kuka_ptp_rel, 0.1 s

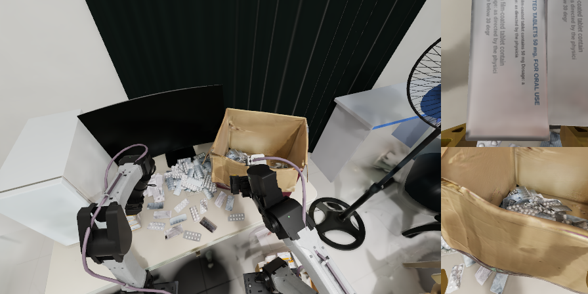R joints 23 51 66 -47 18 13, 270 -168 324, 86 4 -52, 3 -100 -3, 94. L joints -2 103 86 -85 -32 -113, 290 311 159, -16 54 -83, 95 31 2, 53. Camera -94 -46 875, 68 -4 -73, -9 -100 -2

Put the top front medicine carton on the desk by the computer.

L: PTP_REL {A1 -0.14, A2 0.15, A3 0.13, A4 -0.16, A5 -0.21, A6 -0.30}
